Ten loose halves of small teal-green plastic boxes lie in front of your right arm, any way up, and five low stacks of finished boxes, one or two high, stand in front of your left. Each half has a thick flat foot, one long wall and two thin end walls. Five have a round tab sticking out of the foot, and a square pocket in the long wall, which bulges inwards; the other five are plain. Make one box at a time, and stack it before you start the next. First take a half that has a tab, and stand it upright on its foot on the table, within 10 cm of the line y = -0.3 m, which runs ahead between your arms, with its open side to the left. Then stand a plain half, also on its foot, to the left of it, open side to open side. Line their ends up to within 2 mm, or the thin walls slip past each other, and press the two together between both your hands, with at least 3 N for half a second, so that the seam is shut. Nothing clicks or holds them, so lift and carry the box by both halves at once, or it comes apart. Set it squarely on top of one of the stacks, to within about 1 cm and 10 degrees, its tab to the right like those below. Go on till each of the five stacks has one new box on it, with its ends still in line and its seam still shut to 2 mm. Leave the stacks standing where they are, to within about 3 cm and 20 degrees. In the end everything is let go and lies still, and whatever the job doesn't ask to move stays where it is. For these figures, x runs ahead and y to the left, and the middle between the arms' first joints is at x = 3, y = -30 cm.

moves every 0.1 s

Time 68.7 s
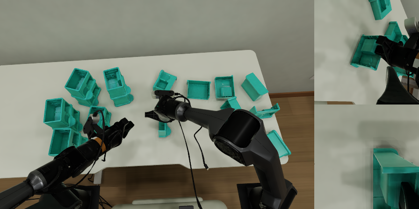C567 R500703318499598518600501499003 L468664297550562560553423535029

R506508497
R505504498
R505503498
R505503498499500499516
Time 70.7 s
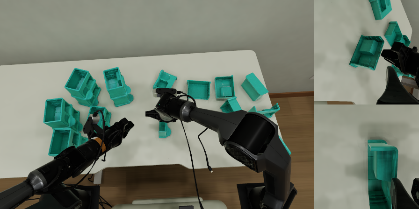C567 R502693315500598518600500498017 L468665297550562560553423536029

R499499501
hold
hold
hold
R512494503500498500540
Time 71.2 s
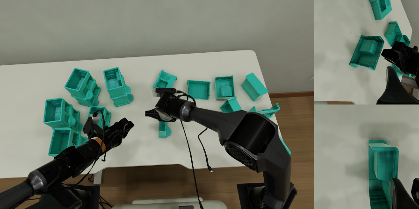C567 R502692315499598518600501499024 L468665297550562560553423536029

R524488507499495499540
R549479512497491497540
R571475516496488496521
R585475517495487496508
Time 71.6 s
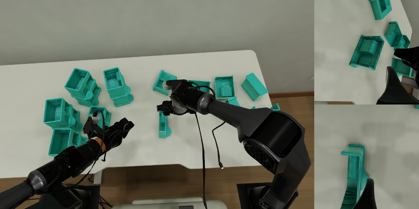C567 R516684320499599516600500509071 L468665297550562560553423536029

R588477517495486496500
R589483516495486497500
R590488516494486498500
R589496515493487499500
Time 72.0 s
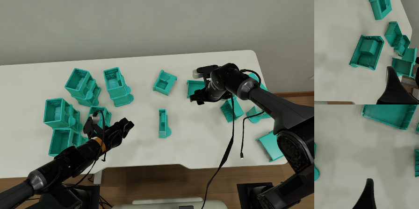C567 R546677328499599512597498524071 L468665297550562560553423536029

R588501514493488500500
R571504510495490500500
R555504509496492501500
R530505505498495501500
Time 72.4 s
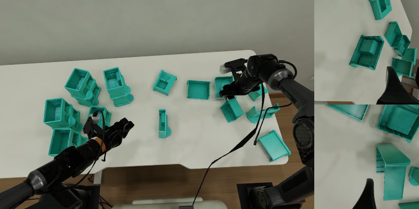C567 R569676332497600507594500533071 L468665297550562560553423536029

R513505502498497501500
R504505500
R502505500
R501505499
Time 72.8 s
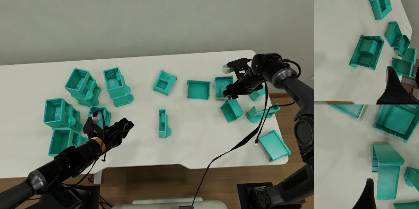C567 R570676332497600506593501536071 L468665297550562560553423536029

R501504499
R501503500
R501502500
hold
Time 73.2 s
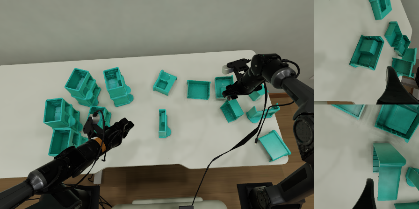C567 R570677332497600505593501535071 L468665297550562560553423536029

hold
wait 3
R500509501
R499517502
R499529502501500500500
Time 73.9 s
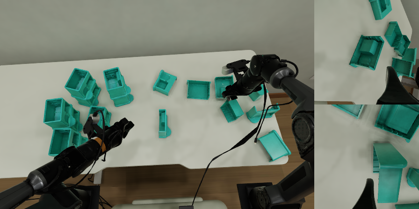C567 R570680332497600504594502535071 L468665297550562560553423536029

R498538504
R498539503
R498535502
R498524501
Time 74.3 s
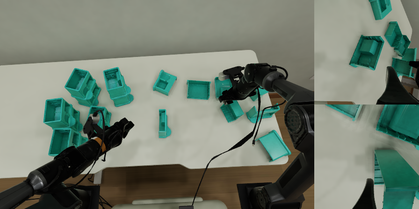C567 R570691333497600505594502535071 L468665297550562560553423536029

R498516501
R498510500501500500490
R499507500501500500490
R499505499501500500460
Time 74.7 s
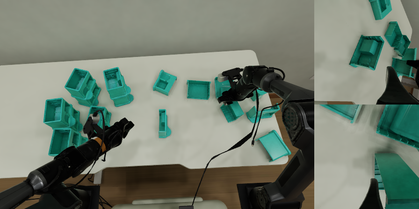C567 R570694334497600505594501534056 L468665297550562560553423536029

R499504498501500500460
R498503498501500500460
R498503498500500500460
R499503498500500500460
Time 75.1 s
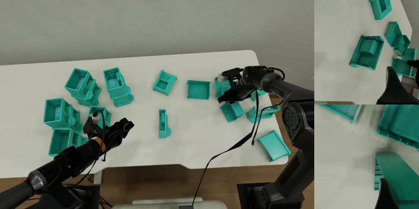C567 R570694334497600506594501534043 L468665297550562560553423536029

R499503498500500500460
R499503498
R499503498
R499502498
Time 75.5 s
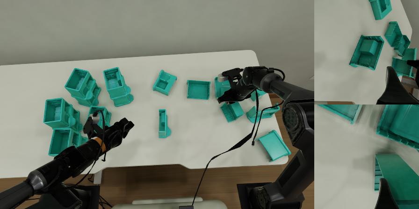C567 R570694334496600507594501534043 L468665297550562560553423536029

R499502498
R499502498
R499502498
R499502498
R499502498
R500493498 L508499504496497495500
R500485498 L516498509493494491500
R496469497500503502490 L535494520487487481500
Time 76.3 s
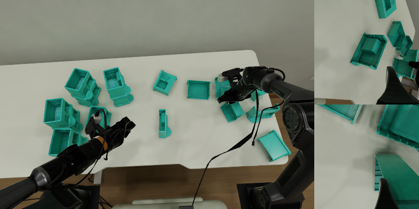C567 R570693334496600506594501534043 L471667298550565558548424543029

R492453498501506504490 L551488530483481472500
R475453502503519513490 L561484537482474466500
R459458507505530520490 L564484540481470464500
R445466509504540527490 L562486540482468466500
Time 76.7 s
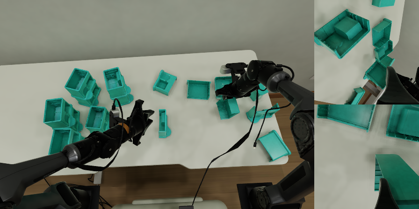C567 R562682333484598510598514512043 L490665309554560559507427568029

R438470510502545531490 L560488539482468468500
R436473510499547533490 L547489530486473474500
R436473510496548534490 L534491522490479481500
R437473510492547535490 L518492513496488489500
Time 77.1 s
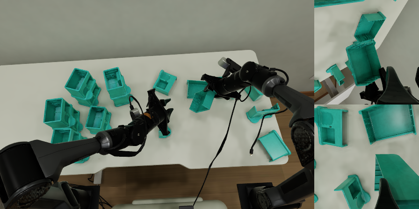C567 R542676335460589523580546461043 L504664318551557565468442575029

R437472510489545535490 L509493507499494494500
R449475509490536529490 L505493504501498497500
R460478507492527523490 L504492503502499498500
R477483505496515514490 L504492503502499498500
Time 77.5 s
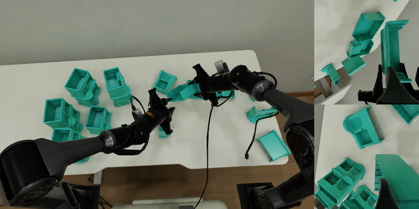C567 R526671337447579532542557429043 L505665318550557566465444575029

R489487504499507507490 L504492503
R495490503501502503490 L503493502
R497491502 L502496501
R497491501 L501498500
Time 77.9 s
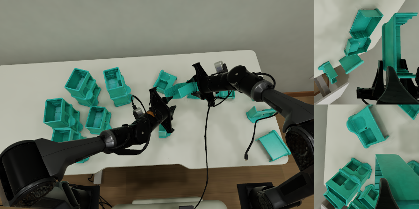C567 R525670338446577533537557426043 L506663319550555567464443574029

R497491501
R497492501
R497494501
R498495501
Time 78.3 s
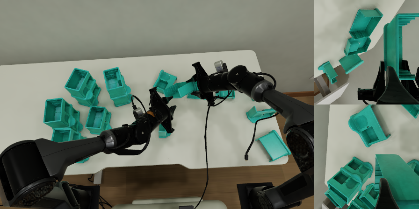C567 R525669338446577534536558427043 L506663319550555567464443574029

R499496501
R499497501
R499498501
hold
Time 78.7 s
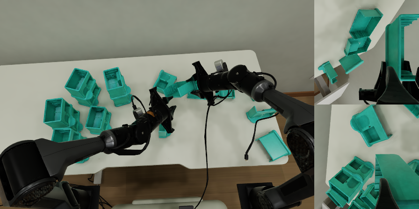C567 R524668338445576534536559428043 L506663319550555567464443574029

hold
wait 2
L504502505500500499500
L507504510501501498500
L513508518
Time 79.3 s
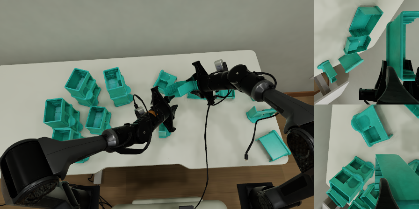C567 R524668338445576534536559428043 L508663320552554567464443574029

L515513523501501498500
L515514523
L513514521
L508511515
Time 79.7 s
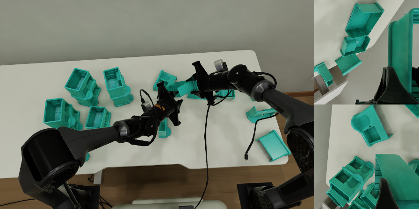C567 R524668338445576534536559428043 L513667327553553567463443574029

L505508510
L501506507499499500490
L500504505500499500490
L499503504500499500475
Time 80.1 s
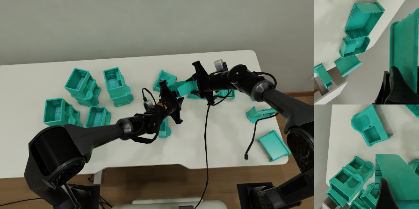C567 R524668338445576534536559428043 L514669329553552567463443573014

L498503503499499500479
L498502502499500500494
L498502502
L498502502
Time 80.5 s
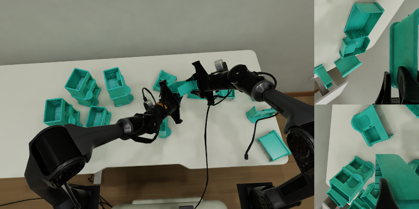C567 R524668338445576534536559428043 L514669329553552567464442573002

L499502501
L500502500
hold
hold
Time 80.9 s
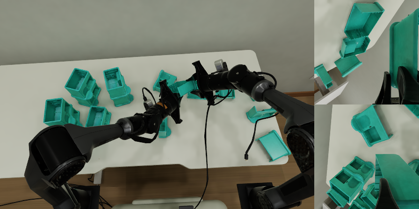C567 R524668338445576534536559427043 L514669329553552567464442573002

hold
hold
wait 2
R500499499500500500531
R501498499500500500531
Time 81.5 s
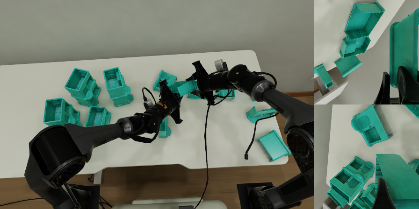C567 R524668338445576534536559427057 L514669329553553566463444574002

R507490494500499499525 L498501500
R514481491500499499506 L497498500502501502498
R516485486506494491460 L482497495505509511498
R517495484511489483460 L466497490507516520498
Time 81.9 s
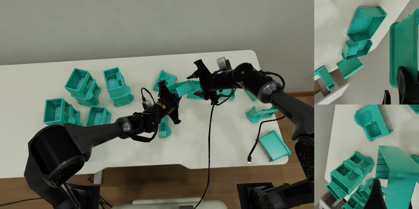C567 R526662335446577534542560432048 L512670329552556564468443576002

R510512484519481473460 L445500482509526532498
R502522486526474467474 L432503476511533540498
R496527488530468466487 L434509472511538545498
R495527490532465467500 L440514472510540546498
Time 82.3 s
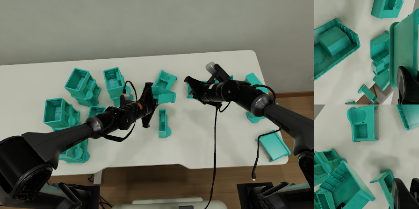C567 R525669329461583540578553467013 L491671323546572552519435573002

R493526491533462470500 L452518473509541547498
R491524491533459472500 L460520474508541547498
R488526490532456475500 L468522476507542546498
R485529488530454478500 L474523478506543545498
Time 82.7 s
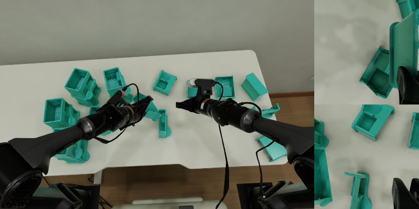C567 R522677325464578551593528523013 L478678315526588539576457549002

R482532485527451483500 L483522481505543543498
R479533482524448488500 L489523484504543541498
R476535477520445496500 L498525489503534532498
R475537474516445502500 L505526493502526523498
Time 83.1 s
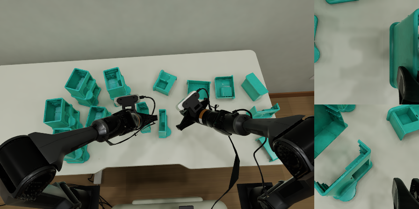C567 R516689320445571544565503576013 L474687309503594534599493510002

R476538470511445510500 L513528496502515513498
R478538466507445516500 L519530498501508506498
R481527471504455518500 L518524499501504501498
R485516476503465518500 L517518499501503499498
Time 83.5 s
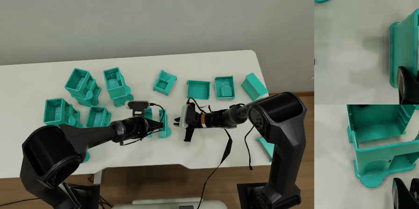C567 R510702311420559511514501599013 L477697309496594534600503503002

R491506485501480513500 L513509500502503498498
R496500491500490508500 L510503500501504499498
R499498495499496504500 L508499499501504499498
R500498497499499503500 L506498499501504499498
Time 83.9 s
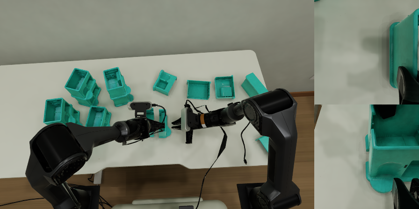C567 R508703309415553501501500600013 L479699309497594535600502503002

R501498498499499503500 L505499498501504499498
R501498497498499503500 L505499498501504499498
R501499498 L504499498500503499498
L502499498
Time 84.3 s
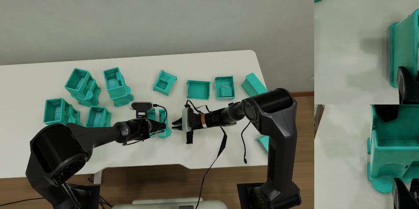C567 R508702308414551500500500600013 L480698309498594535600501501002

hold
hold
hold
L501501499
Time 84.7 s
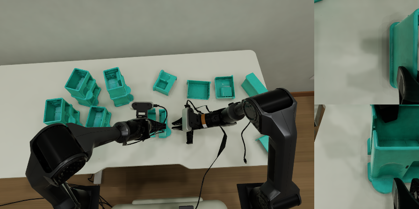C567 R508702308414551500500501600013 L480698309499594535600501500002

L502503499
L504506500
L506508501
L507508501
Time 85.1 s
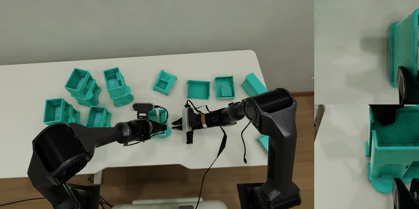C567 R508702308414551500500501600013 L481700308499594534600501500002

L509505502
L509502503
L508501504
L505501503
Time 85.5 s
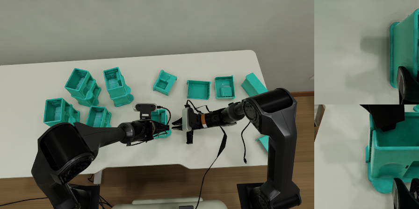C567 R508702308414551500500501600013 L484701308500594535600501499002

L503501503
L502501503
L501501503
L501501503
L501501502
L501501502
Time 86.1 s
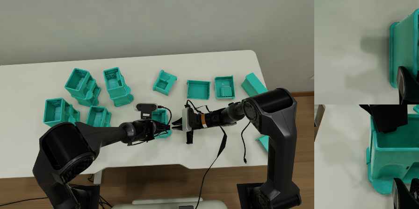C567 R508702308414551500500501600013 L484701309500594535600500499002

hold
hold
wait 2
R502499500 L497499501
R503499500 L494497501
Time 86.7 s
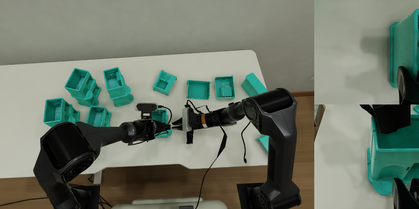C567 R508702308414551500500501600013 L485701309500594535600500500002

R505498500 L493496502
R505498500500500499500 L491496502
R504498499 L493498501
R502498499 L496502500
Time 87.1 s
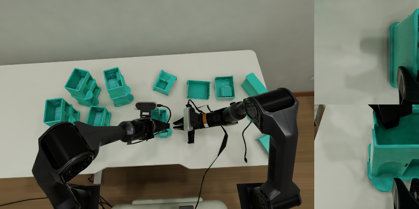C567 R509703308414551499500501600013 L484700310500594535600500500002

R501498499 L499503499
R501498499 L502503499
R501498499 L503503499
R501498499 L504501499
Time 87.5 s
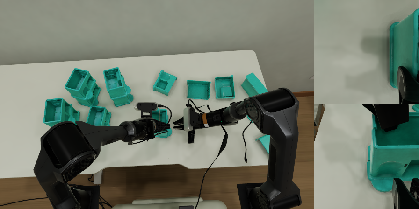C567 R509702309414551500500501600013 L484701310500594535600501499002

R501499499 L502500499
R502500499
R501501499
hold
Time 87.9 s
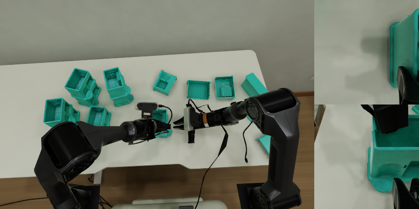C567 R509702309414551500500501600013 L485701310500594535600501499002

hold
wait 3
L498499499
L495498499
L493497499
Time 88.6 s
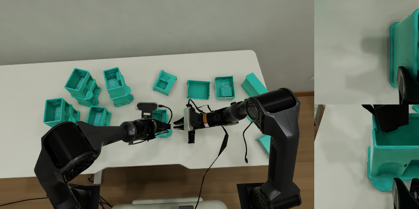C567 R510702308414552500500501600013 L485701310499594535600501499002

L491496499
L493498499
L496502499
L500503499
